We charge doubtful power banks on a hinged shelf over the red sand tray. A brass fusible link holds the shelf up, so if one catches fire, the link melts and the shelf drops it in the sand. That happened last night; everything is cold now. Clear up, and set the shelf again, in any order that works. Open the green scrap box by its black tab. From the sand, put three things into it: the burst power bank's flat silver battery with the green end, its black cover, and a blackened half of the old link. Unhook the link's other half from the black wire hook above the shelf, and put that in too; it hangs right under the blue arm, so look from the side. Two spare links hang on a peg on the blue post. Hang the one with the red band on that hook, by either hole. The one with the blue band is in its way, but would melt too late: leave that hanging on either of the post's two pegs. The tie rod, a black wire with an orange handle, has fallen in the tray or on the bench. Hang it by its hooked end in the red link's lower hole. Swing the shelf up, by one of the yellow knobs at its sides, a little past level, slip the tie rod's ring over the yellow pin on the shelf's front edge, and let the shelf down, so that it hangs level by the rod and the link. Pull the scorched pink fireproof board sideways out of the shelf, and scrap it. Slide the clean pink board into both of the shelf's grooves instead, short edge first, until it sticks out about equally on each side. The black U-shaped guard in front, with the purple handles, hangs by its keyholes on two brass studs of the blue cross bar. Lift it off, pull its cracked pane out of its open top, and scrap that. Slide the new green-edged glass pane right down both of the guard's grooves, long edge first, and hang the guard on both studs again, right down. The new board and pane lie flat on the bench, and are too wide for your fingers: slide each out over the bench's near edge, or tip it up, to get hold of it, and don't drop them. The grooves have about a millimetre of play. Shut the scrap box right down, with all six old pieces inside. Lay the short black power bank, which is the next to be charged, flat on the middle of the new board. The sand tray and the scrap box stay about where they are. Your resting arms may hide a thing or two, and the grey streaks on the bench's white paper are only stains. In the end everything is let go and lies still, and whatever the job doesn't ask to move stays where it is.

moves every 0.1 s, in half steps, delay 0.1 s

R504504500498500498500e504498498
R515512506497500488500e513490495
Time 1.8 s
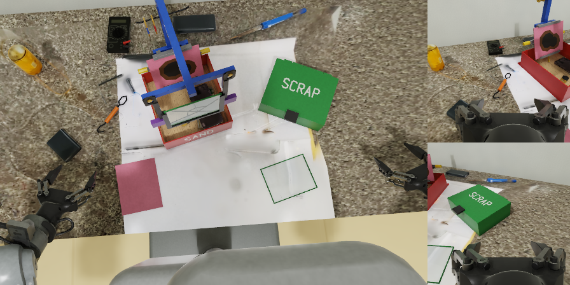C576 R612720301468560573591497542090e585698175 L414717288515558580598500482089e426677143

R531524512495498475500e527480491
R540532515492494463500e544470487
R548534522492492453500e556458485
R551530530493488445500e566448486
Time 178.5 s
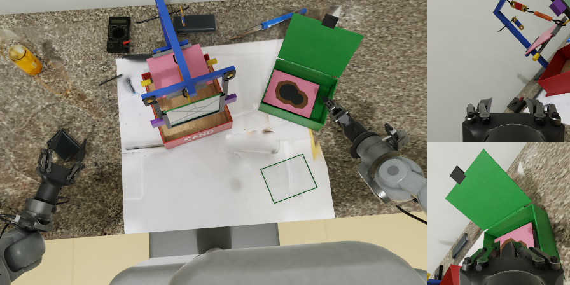C576 R576728339469552580563574477021e643629224 L409716308523508597572565478065e364634194

L489520493485472478508e499502508
L485520494487472478506
L489520495487472478508
L489522495486472480505
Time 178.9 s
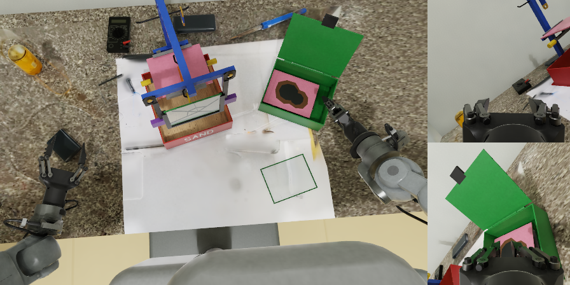C576 R576728339469552580563574477021e643629224 L405720307505516599584553487072e363634199

L493522495486472480508
L494524497487474478505
L499528494487474478507
L491526493489470478505
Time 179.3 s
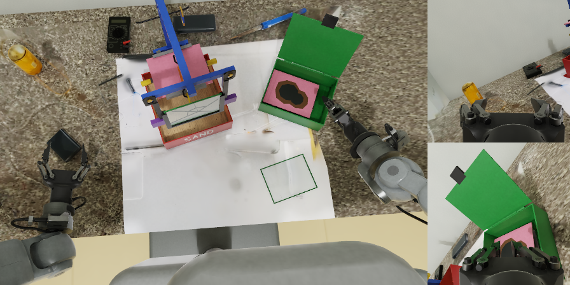C576 R576728339469552580563574477021e643629224 L400726306484527595592538505081e362631219

L496526498489472478500
L494526499489472478500e503514525
L496526500489472478500e504516519
L494526499489470478500
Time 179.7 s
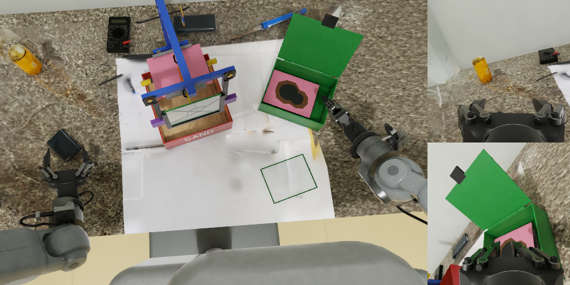C576 R576728339469552580563574477021e643629224 L398731305471537588594527520084e363632227

L496524502490470479500
L498524504490470479500
L496528503490470479500
L497526506490470479500e507510523
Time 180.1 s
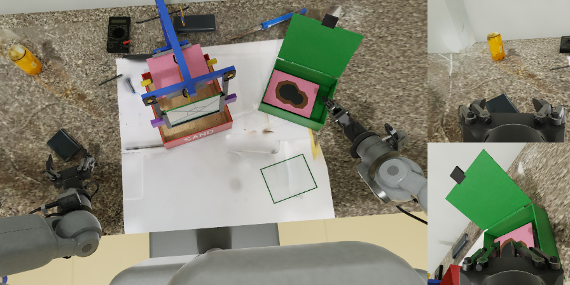C576 R576728339469552580563574477021e643629224 L395737304458550576590515540084e364634234

L495526505490470481500e506510519
L495526507492470479500
L497524508492472481500
L495520505494476485500
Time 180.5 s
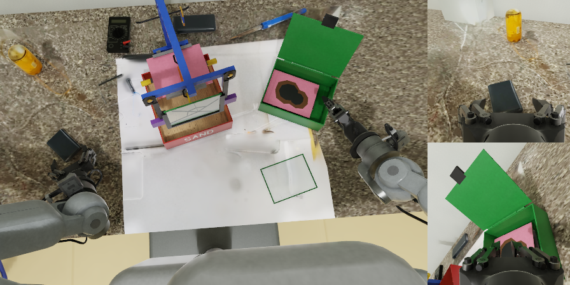C576 R576728339469552580563574477021e643629224 L394743304451562561581506558084e365636238

L497514508495482487500
L497510506499490494500
L497506506498492496500
L498510502497490494500
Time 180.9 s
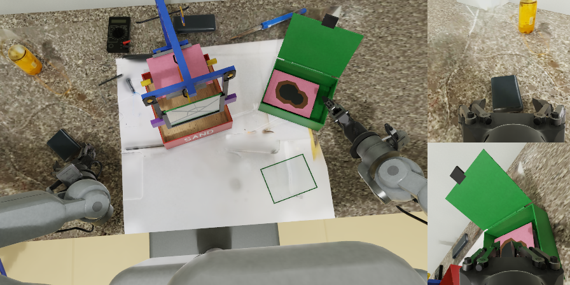C576 R576728339469552580563574477021e643629224 L393746304449568553574503567084e366636240

L497510506497488492500
L498512504497488492500
L497510506497488494500
L498506504498492496500
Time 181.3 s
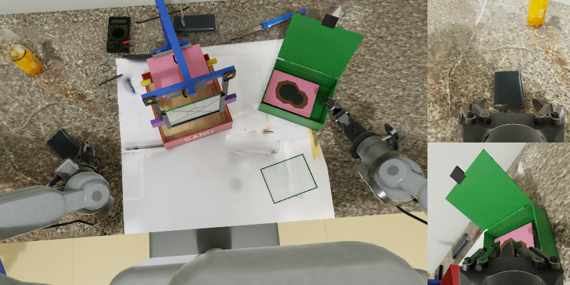C576 R576728339469552580563574477021e643629224 L393748304449572546568501573084e366637240

L499502506
Le501494508
Le501492508
L500498504
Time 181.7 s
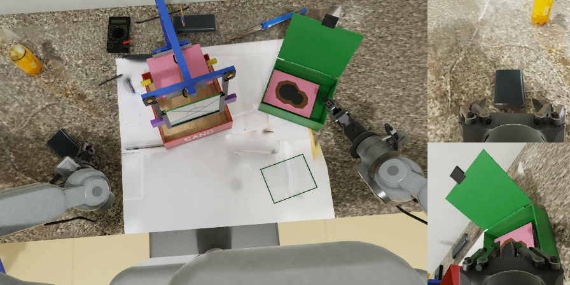C576 R576728339469552580563574477021e643629224 L393749304449573545566501575084e367636241

hold
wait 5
L493510509
L486522514
L480528516500500500494
